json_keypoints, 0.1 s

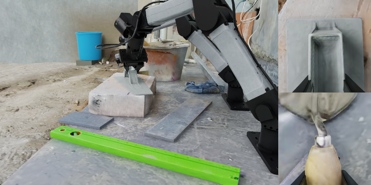R 461 -480 49, 16 -26 -95, 7 -96 27, 33. L 421 -177 126, 22 -59 -78, -93 -37 1, 30. Camera 247 797 305, 14 -95 -27, -99 -14 0
{"right": {"points": [440.9, -448.9, 163.5, 458.8, -454.5, 42.0, 462.3, -505.8, 56.7]}, "left": {"points": [393.9, -106.9, 219.1, 397.7, -186.3, 125.9, 443.9, -168.0, 125.4]}}

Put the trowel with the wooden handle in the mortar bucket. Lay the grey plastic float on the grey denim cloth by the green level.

{"right": {"points": [438.3, -442.8, 203.1, 461.7, -466.4, 87.4, 462.9, -485.4, 93.2]}, "left": {"points": [398.9, -96.9, 241.6, 418.3, -171.1, 148.8, 436.8, -163.5, 148.7]}}
